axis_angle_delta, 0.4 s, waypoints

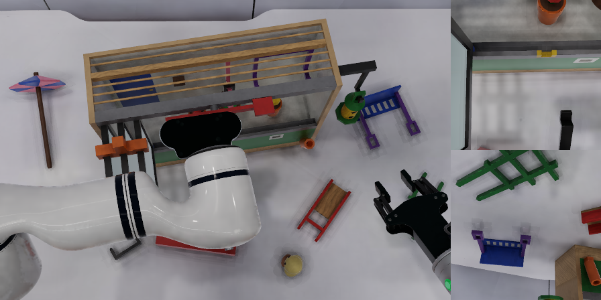R 321 -242 142, 82 28 -50, -38 92 -11, 34. L 298 12 95, 12 1 -99, 14 -99 1, 11. Camera 156 4 868, 30 0 -96, -1 -100 0

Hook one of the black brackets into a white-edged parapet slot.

right position: 0.0 0.0 0.0; gripper: 3.5
left position: 1.3 -1.5 0.3; rotation: 0.07 1.00 0.01 1.5; gripper: 0.0
